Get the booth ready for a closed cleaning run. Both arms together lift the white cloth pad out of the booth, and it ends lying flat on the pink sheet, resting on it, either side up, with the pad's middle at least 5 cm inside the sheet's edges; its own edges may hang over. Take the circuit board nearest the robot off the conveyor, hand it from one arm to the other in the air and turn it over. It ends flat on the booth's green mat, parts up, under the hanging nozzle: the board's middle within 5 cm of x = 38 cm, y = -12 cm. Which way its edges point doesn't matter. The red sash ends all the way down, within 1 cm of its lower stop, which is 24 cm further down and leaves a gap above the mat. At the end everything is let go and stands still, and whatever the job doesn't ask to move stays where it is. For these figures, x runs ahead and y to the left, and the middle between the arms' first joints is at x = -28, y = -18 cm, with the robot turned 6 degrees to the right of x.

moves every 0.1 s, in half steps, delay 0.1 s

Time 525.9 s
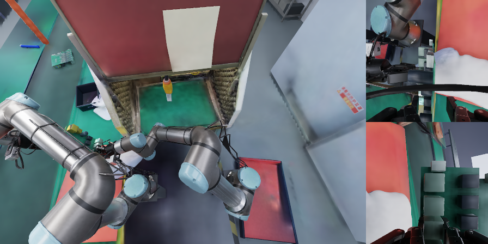C561 R371711311410540484459410511028 L351676314542590509411543484045

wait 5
L490478497
L479456495
L471416496502500502500
L464384499
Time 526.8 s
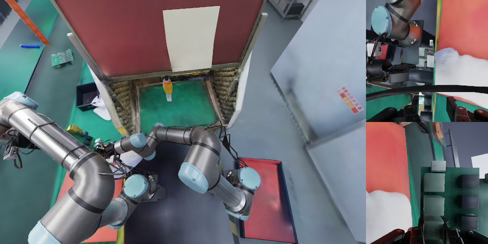C561 R371712311409540484459410511028 L350674314542590509411543484045

R526492498498504498490 L501368524515498504500
R550484497497508494490 L537360549523498507500
R594474495494514489490 L580364575534496509500
R630464493492518485490 L610368593540496512500
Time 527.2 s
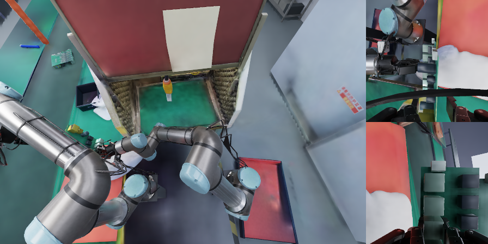C561 R373711311410540485458410512028 L349659316540590513410542486045

R667462498487526478490 L630370603544496512500
R693462505484532472490 L639372607546496514500
R707472523479540465490 L641372607546496512500
R716484540474546459490 L641370607546496512500
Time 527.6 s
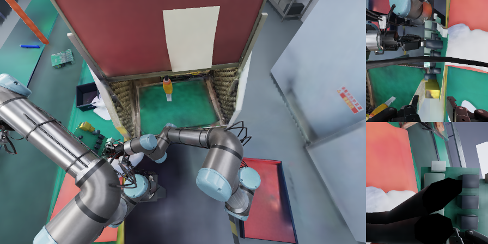C561 R391706310412547492452414520028 L363644328535589530408539491045

R717498562471554452490 L636364606546496512500
R717512576468558448490 L634360604544496512500
R713522589468562444490 L630352603544498512500
R712528595465564442490 L626348601542498510500
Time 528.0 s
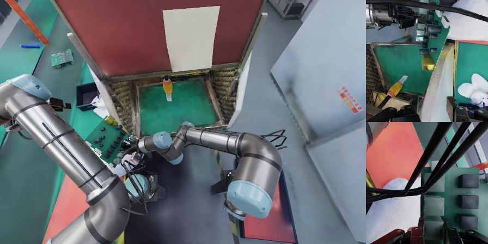C561 R417704317422562503444428540028 L379628342530583547406535497045

R705540606465566442490 L621344600542498510500
R698550613465568440490 L619338598542496510500
R685566623465568440490 L617336596542496510500
R672578631465566440490 L615334597542496510500
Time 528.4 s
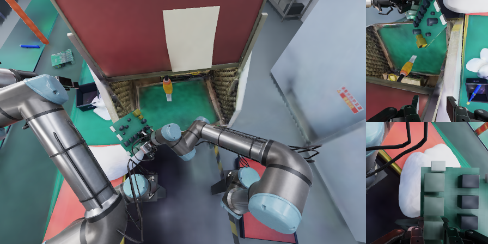C561 R441709330442580512443449565028 L394610354525576561405531501045

R653592640466564444490 L615332595544496510500
R636604648468562446490 L615332595544496510500
R621618652468560446490 L612328591544496510500
R609628656468560448490 L610324589546496510500
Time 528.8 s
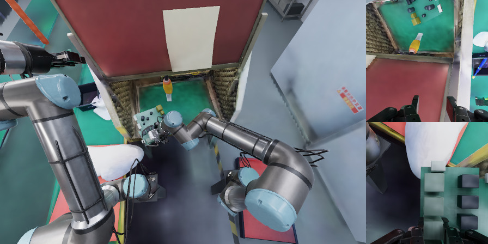C561 R460719347466593512454472584028 L408590366521565573403525505045

R594638650471556452490 L607318582548496511500
R585644643473552455490 L602316578548496511500
R566656624478540463490 L599310569552496511500
R551664604484532470490 L594306561554496512500
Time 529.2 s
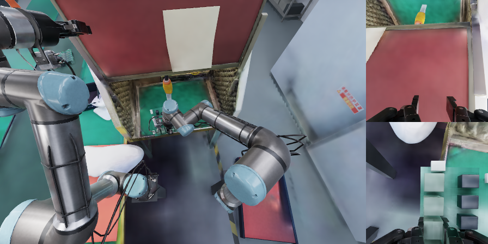C561 R472735365488599506472491596028 L420569377516551584402518508045

R532660598489522479490 L589302554554496512500
R518654600492516485490 L586298548556494512500
R501620621495510491490 L584300549559494514500
R490586643497506494490 L582302553559494514500
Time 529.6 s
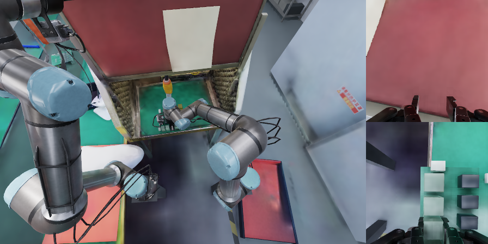C561 R476754377498600501482499598028 L431546384512531594401510510045

R481556660 L565358575552494513500
R476536673 L548414596546496512500
R477528665 L530466599536496509500
R479524652 L516500595527496506500
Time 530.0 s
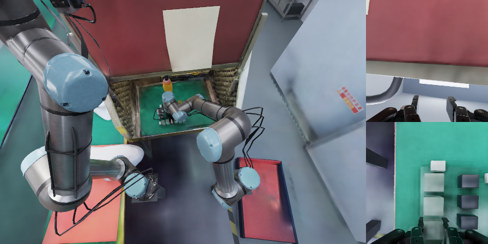C561 R474761393500600500484500599028 L439528391510512599400504509045

R485528617 L508512570517498504500
R490534586 L503512546510498503500
R494530553 L500508526
R496522531 L500504514
